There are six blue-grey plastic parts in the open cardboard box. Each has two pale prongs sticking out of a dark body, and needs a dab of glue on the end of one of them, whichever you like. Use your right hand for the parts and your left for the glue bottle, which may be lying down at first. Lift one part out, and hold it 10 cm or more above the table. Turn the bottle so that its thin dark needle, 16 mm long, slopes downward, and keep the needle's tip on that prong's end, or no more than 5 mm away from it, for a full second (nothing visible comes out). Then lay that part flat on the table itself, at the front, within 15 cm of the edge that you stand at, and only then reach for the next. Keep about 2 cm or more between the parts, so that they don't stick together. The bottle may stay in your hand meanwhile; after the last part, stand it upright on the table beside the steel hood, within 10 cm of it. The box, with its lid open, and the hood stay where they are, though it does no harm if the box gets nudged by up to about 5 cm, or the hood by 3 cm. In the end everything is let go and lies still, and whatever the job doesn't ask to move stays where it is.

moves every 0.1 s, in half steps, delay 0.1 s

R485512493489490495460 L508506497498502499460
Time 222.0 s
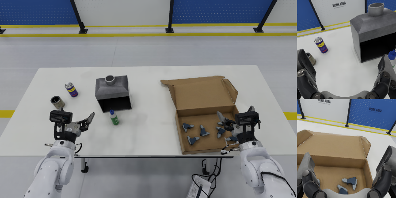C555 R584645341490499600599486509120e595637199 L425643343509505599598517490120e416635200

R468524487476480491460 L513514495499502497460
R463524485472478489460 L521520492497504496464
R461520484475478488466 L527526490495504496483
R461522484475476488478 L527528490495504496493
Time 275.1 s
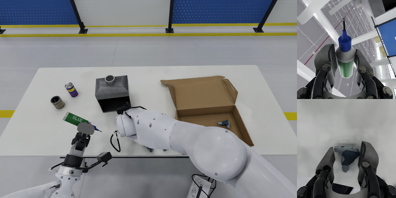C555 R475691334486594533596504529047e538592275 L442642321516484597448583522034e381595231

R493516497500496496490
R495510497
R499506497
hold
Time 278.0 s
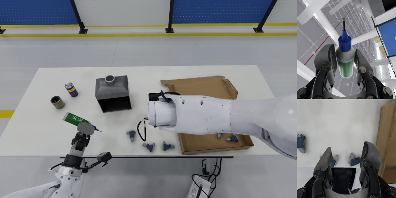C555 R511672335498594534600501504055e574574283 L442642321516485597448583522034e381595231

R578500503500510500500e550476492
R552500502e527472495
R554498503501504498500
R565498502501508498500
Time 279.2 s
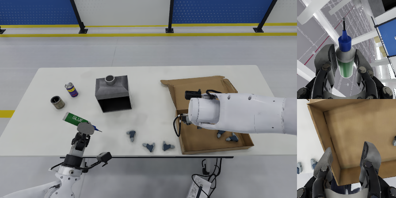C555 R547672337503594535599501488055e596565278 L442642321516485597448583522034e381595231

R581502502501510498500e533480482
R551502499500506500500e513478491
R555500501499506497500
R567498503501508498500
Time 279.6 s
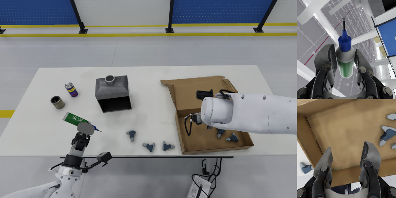C555 R559672337505594534599501483055e601563275 L442642321516485597448583522034e381595231

R581500500500510500500
R554502498500506500500
R551510499498508499500
R561516502500512500500
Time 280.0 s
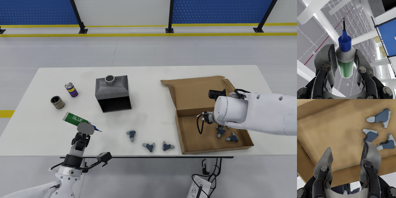C555 R571672337507594534597501478055e606562272 L442642321516485597448583522034e381595231

R574520501501514498500
R551518499500510500500
R530526501500508500500
R520532500500510500500
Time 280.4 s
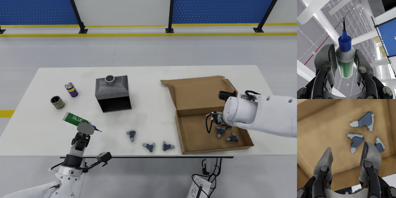C555 R582676338509594534596501470055e609564270 L442642321516485597448583522034e381595231

R517534497498510499500
R511526501500506500500
R508520502500504500500
R506516501500504500500
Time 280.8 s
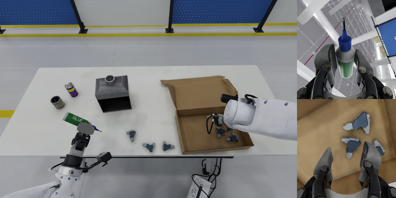C555 R585681338512594533594501465055e609567270 L442642321516485597448583522034e381595231

R506514501500504500500
R506514501500504500500
R506514501
R504514502500504500500
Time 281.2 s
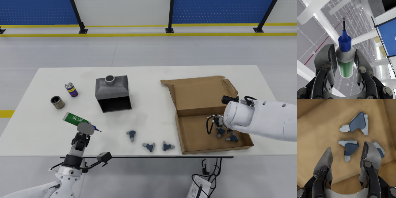C555 R586684338512594532593500462055e609570271 L442642321516485597448583522034e381595231

R502508501
hold
hold
hold
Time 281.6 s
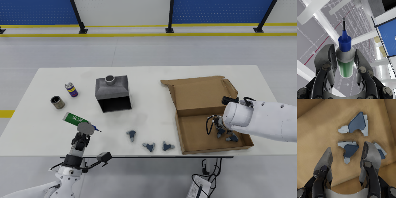C555 R587686338513594532592500461055e608571271 L442642321516485597448583522034e381595231

hold
R503506499500500496500
R503512499497500492500
R504516497495498491500
R505516498496498489500
R506514496497500492500
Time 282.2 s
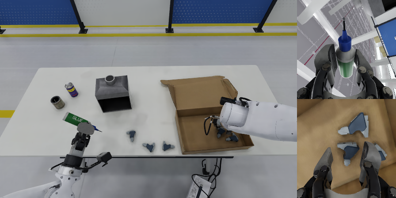C555 R587688338518594530592495462055e606572273 L442642321516485597448583522034e381595231

R502512496
R503514499e485500508
R503516499e484502510
R506514501
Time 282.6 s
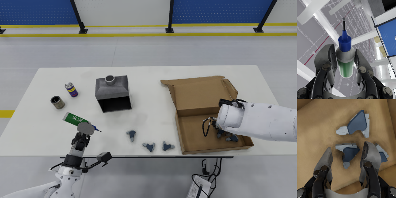C555 R587691337519594529592493461055e603573274 L442642321516485597448583522034e381595231

R506512501
R501508498
hold
hold
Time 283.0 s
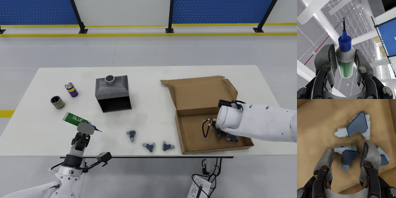C555 R587692337520593530592493462055e602574275 L442642321516485597448583522034e381595231

hold
R500500500499500497460
R500500500499500497460
R500500500500500500460
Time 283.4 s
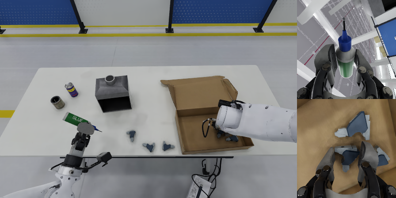C555 R587692337520593529592492462046e602574275 L442642321516485597448583522034e381595231

R503500499500500500460
R503500499500500500460
hold
hold
